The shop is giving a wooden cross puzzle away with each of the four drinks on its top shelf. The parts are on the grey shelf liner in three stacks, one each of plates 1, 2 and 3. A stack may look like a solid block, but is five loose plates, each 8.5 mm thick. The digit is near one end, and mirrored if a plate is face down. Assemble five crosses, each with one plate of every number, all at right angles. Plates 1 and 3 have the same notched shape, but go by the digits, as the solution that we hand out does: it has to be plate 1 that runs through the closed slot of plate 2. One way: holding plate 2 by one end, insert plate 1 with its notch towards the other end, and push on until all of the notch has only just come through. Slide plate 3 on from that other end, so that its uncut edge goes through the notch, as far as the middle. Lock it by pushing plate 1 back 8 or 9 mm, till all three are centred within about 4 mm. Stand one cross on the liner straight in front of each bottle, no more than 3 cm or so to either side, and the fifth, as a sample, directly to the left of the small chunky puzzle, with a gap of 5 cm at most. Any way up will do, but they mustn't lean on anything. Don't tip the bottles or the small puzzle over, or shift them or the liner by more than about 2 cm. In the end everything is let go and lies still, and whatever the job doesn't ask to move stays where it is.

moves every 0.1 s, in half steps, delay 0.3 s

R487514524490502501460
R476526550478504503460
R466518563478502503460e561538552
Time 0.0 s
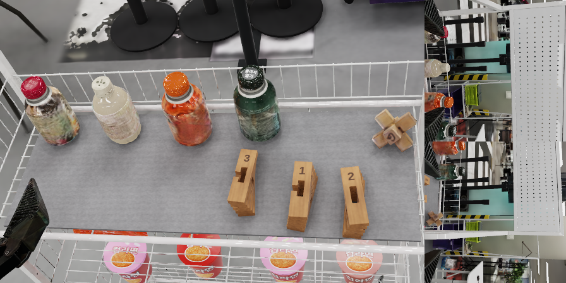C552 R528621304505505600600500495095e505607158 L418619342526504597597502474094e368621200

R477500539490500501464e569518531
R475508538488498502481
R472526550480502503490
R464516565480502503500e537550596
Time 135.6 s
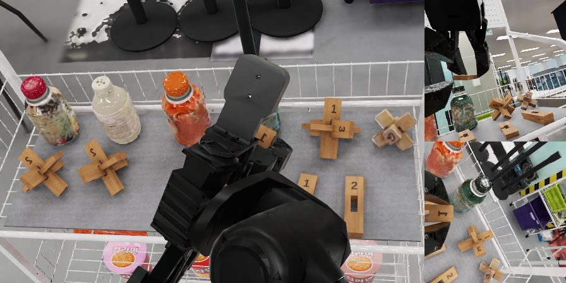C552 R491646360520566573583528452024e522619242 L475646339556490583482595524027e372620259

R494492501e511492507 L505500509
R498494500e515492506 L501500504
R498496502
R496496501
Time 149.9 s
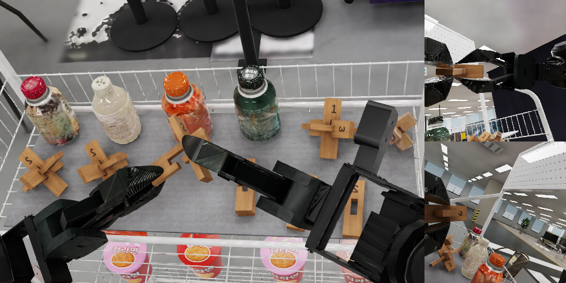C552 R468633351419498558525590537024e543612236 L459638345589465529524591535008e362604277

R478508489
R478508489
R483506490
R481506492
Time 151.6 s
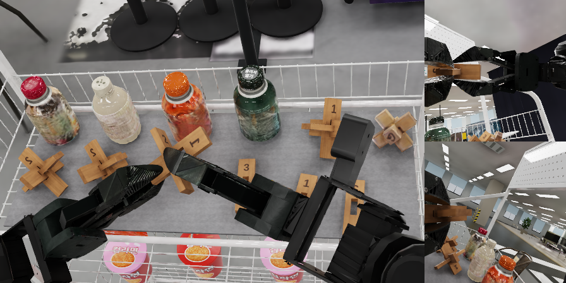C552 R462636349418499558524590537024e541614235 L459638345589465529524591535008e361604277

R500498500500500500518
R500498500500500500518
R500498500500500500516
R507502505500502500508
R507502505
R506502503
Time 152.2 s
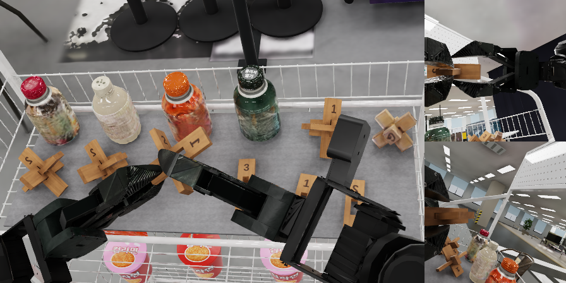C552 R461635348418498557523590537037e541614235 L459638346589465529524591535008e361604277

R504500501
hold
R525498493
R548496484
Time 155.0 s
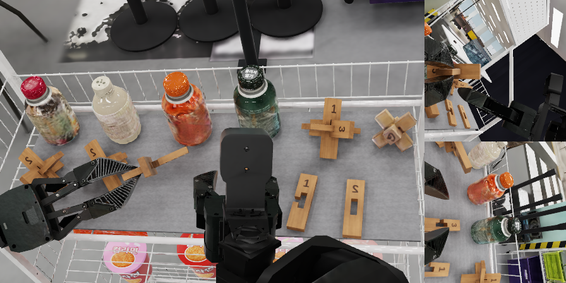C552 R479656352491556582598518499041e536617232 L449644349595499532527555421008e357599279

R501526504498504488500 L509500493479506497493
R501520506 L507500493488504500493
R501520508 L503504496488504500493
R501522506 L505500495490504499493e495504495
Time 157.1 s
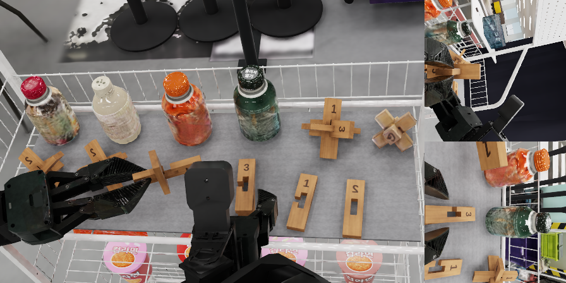C552 R480676357509557582599500490038e524621237 L452646348597506523522518404008e354597278

R497502496500500500476
R500502498498500500476
R500478498
R500454498
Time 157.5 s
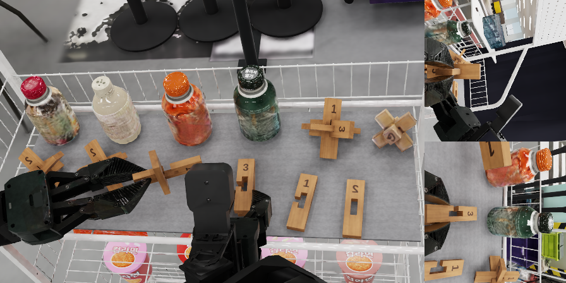C552 R480676357509557582599500490024e524621237 L452646348597506523522518404008e354597278

R499430496507496505490
R501420492511492511490
R503450490507494507490
R498450486509492511490
R495438478512488517490
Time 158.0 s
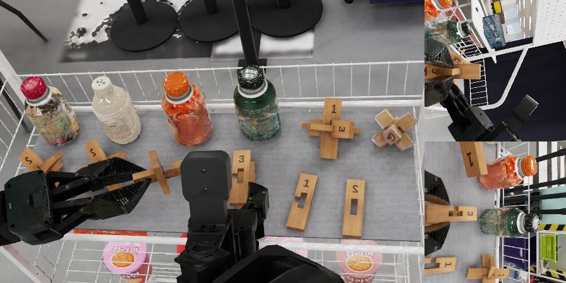C552 R479667355506556583600502492024e528620236 L452646348597506523522518404008e354597278

R503432477514490516490
R491430477516488516490
R482432474516486518490
R485442478512488517490
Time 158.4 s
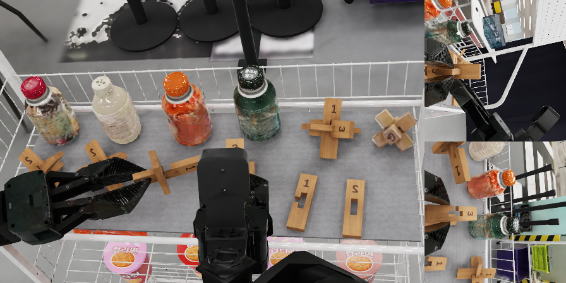C552 R479656352495550587599511499024e536618230 L452646348597506523522518404008e354597278

R477448479512488517490
R463446479516486518490
R469460480514488514490
R470470484510490513490
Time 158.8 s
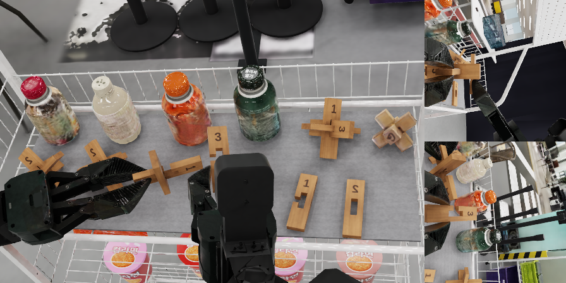C552 R476644347481539590597523510024e543616224 L452646348597506523522518404008e354597278

R468474486509492511490e489510481
R468476486509492511490e488510483
R474482489507494509490
R483484492507496507490
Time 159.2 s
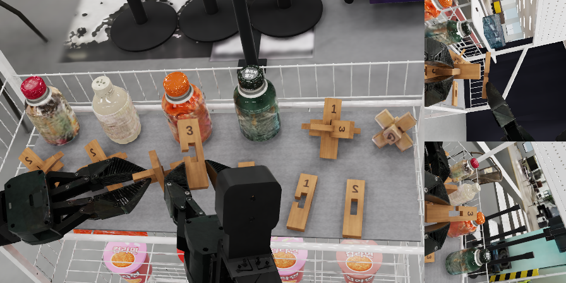C552 R469636344470529591593531520024e544615219 L452646348597506523522518404008e354597278

R487490494503496506490
R490502497503496504490
R488504500
R488512500502498502490
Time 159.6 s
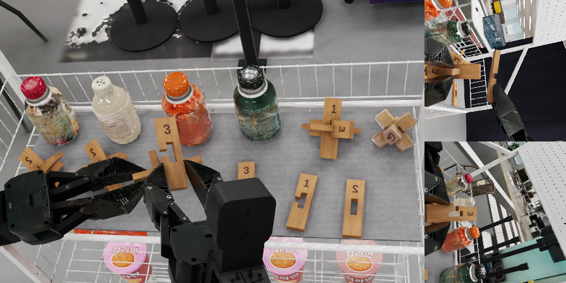C552 R464632342465522591590536526024e543617217 L452646348597506523522518404008e354597278

R488510500503498504490
R490512499501498504490
R492508497
R498504498
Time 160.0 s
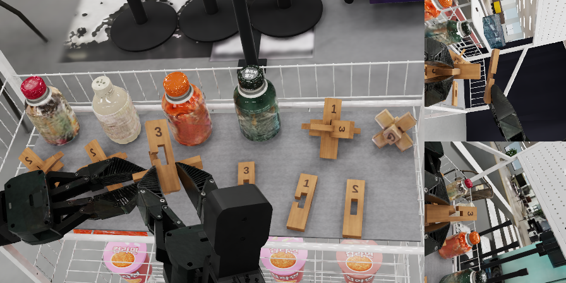C552 R462633342462519591588537529024e541618217 L452646348597506523522518404008e354597278

hold
hold
hold
R496506503504500499490
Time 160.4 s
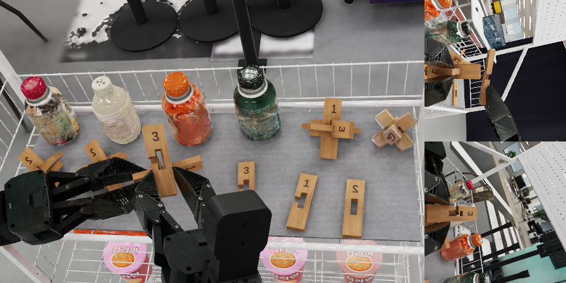C552 R461634342461519590588538529024e540618217 L452646348597506523522518404008e354597278

R495510507506500499490
R495516505504500499490
R495506505
R489502506
R487498508
R487498508
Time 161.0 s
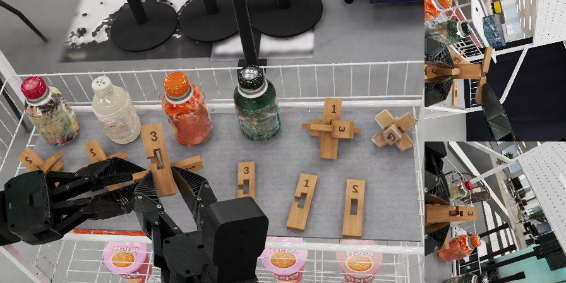C552 R460636343461516591588537531024e539619217 L452646348597506523522518404008e354597278

R491498505
R494500501499500490490 L503500496
R496500501498500482490 L503500496
R496498501497500480490 L503498496
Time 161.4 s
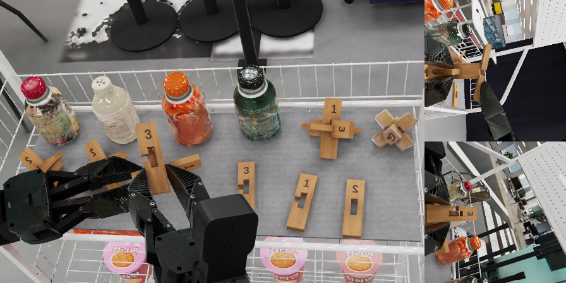C552 R458635344462516591588537530024e537620218 L452646349597506524522518404008e354597278

R496498499497500480490 L503496496
R496498499495500480490 L503498496
R496498501495500480490 L503498496
R496498501495502480490 L504498497
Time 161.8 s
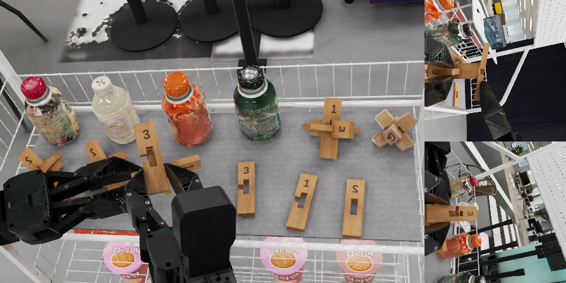C552 R458636344465522591592527529024e538619221 L452646349597507524522518404008e354597278

R496498499497502480490 L502498498
R496500501497502480490
R496500501495502480490
R496498501495502480490
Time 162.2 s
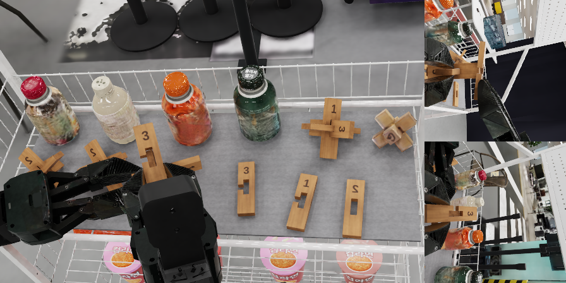C552 R457636344470529591595514527024e538618225 L452646348597506523522518404008e354597278

R496494503498502482490
R498498502499500494490
R502502500499498504490
R504504497499498506490
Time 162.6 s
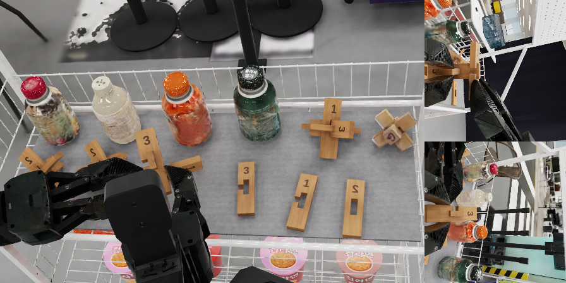C552 R457637344477537590597501524024e537618230 L452646348597506523521518404008e354597278

R502510500499498504490e496506488
R500514502497498504490e493506491
R501516504495500505490
R501514504495500505490
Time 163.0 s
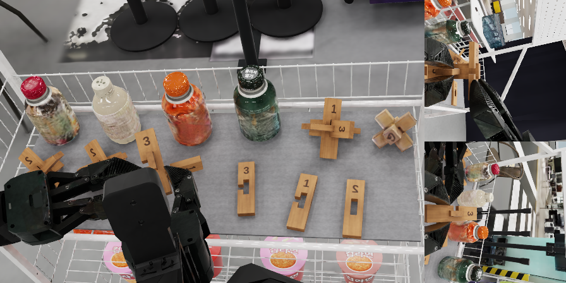C552 R458638344476537590597502525024e537618230 L452646348597506523521518404008e354597278

R501514504495500505490
R500508502
hold
hold
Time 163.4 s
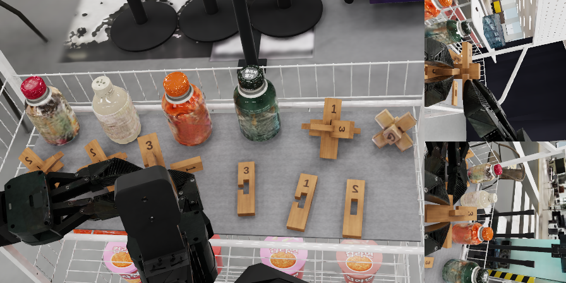C552 R457641344474539588596506526024e536618229 L452646348597506523521518404008e354597278

hold
R500504500499500506490
R500510498497498510490
R504510499499498506490
R510506501
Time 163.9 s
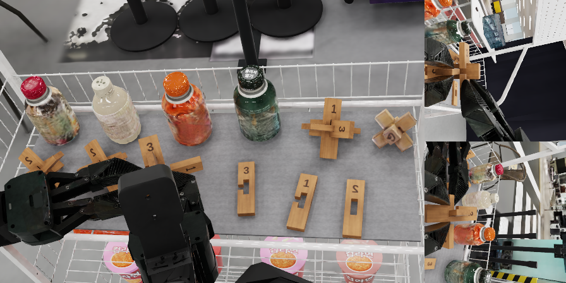C552 R457642344473540588596507526024e536619229 L452646348597506523521518404008e354597278

R512504500
R514504498
R508504501
R505502505500502498490
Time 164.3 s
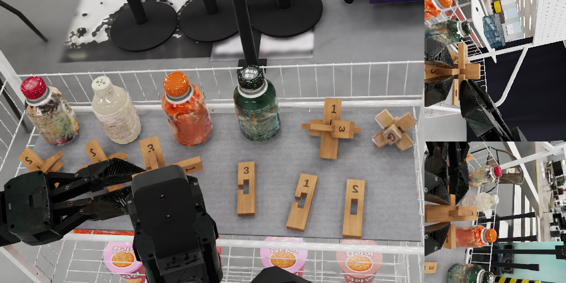C552 R458642344471539587596511527024e536619227 L452646348597506523521518404008e354597278

R502504502
R502506498499500496490
R500506498499500492490
R496504501497502490490
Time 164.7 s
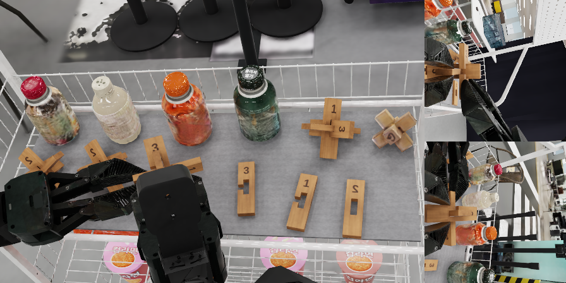C552 R459643345471539588596511526024e537618227 L452646348597506523521518404008e354597278

R496502501497502494490
hold
hold
hold
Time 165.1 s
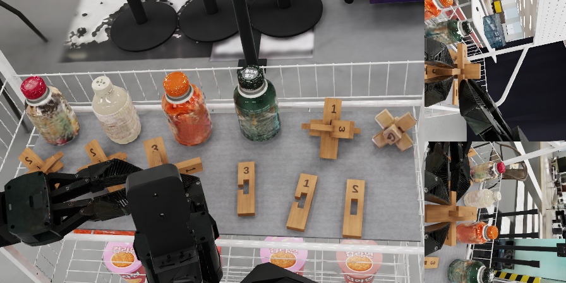C552 R458643345474541587597508525024e536619229 L452646348597506523521518404008e354597278

R498506500
R496512501498498498490
R494516503
R496516503
R496514503
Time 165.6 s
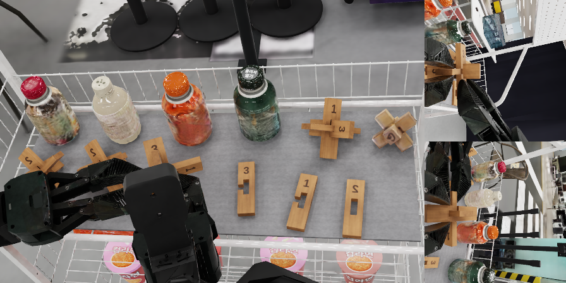C552 R458644345474542587597507525024e535619229 L452646348597506523521518404008e354597278

R498510500502500500490
R498506500504500501490
R504506499
R512504500
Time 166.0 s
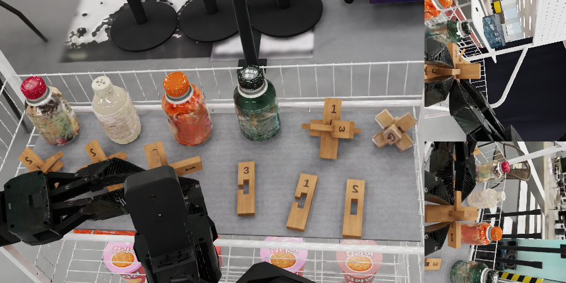C552 R458646345474542587596507526024e535619229 L452646348597506523522518404008e354597278

R516504502
R518502502
R510500501504502499490
R502500500
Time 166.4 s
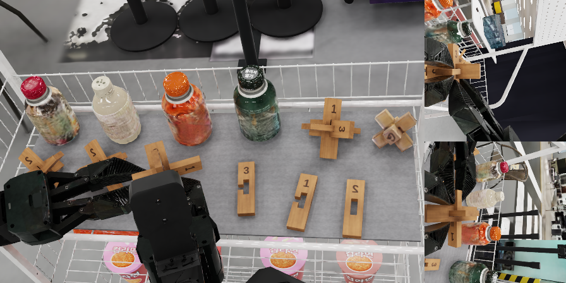C552 R458647346473540588596507526024e535619228 L452646348597506523522518404008e354597278

hold
hold
hold
hold
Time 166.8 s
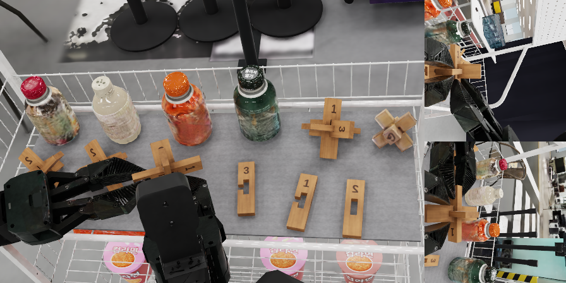C552 R460647346474539588597506525024e536619228 L452646348597506523522518404008e354597278

R500500500500500502518
R500500500500500502518
R500500500500500500516
R502498502502500500508
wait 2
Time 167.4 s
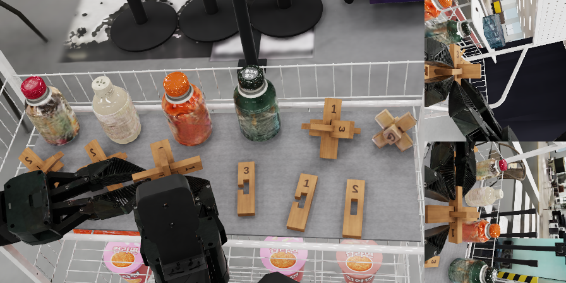C552 R459647346474539588596507525036e536619227 L452646348597506523522518404008e354597278

hold
hold
R504492487
R507484475
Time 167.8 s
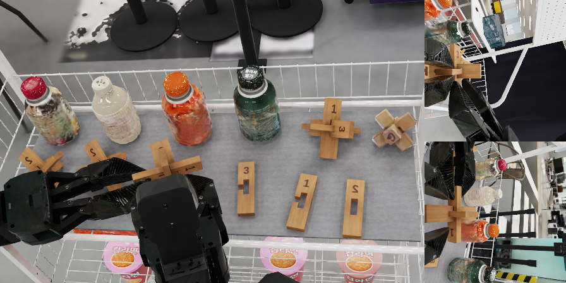C552 R460647346474538589596507525041e536619227 L452646348597506523522518404008e354597278

R510480472498502500500
R513480476
R519486489496504501500 L501504508486490500493
R526496497494508499500 L502508514474480499493
R534504510492512499500 L506504511469478498493
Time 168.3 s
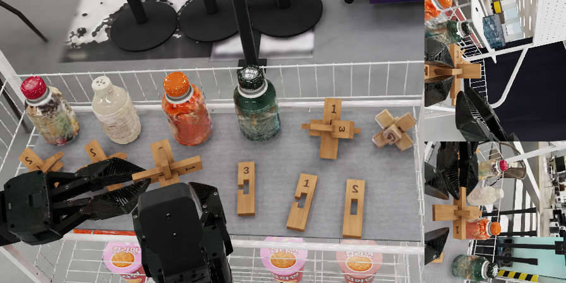C552 R461645341475539588597507525041e538618225 L452646348597506523522518404008e353597278

R534512516490514499500 L507502509469480496493
R539516523488516500500 L505502509471480498493
R542516525488516500500 L506504511471478498493
R544514527488516498500 L506502511471478498493
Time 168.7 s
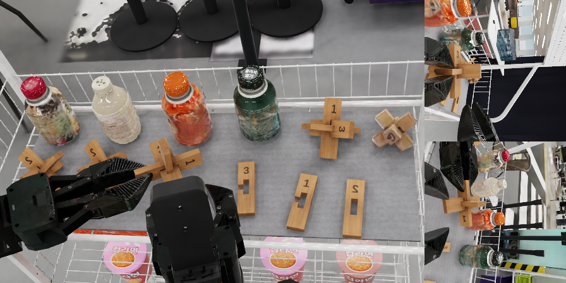C552 R467645341481545587598507518041e539618224 L452648351593511535535500406008e349594277

R542516525488516498500 L506502511471478498493
R542514525490516499500e476508517 L504500516471478498493
R541516523488516500500 L506502513469478498493
R543518523486518500500 L504500514471478498493
